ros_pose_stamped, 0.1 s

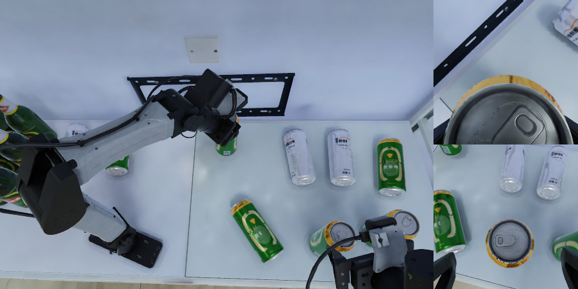R 162 -196 205, 58 40 -71, 57 -82 0, 98. L 360 152 154, 48 -21 -85, -41 -91 0, 66. Camera -1 3 787, 42 21 -88, 37 -93 -5
right_pose: {position: {x: 0.1616, y: -0.1964, z: 0.2050}, orientation: {x: -0.882, y: -0.278, z: -0.364, w: 0.115}}
right_gripper: {position: 0.0982}
left_pose: {position: {x: 0.3600, y: 0.1518, z: 0.1541}, orientation: {x: 0.940, y: -0.201, z: 0.269, w: 0.056}}
left_gripper: {position: 0.0665}

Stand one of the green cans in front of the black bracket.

right_pose: {position: {x: 0.1613, y: -0.1963, z: 0.2049}, orientation: {x: -0.882, y: -0.278, z: -0.363, w: 0.115}}
left_pose: {position: {x: 0.3761, y: 0.1430, z: 0.1758}, orientation: {x: 0.925, y: -0.202, z: 0.316, w: 0.069}}
left_gripper: {position: 0.0254}
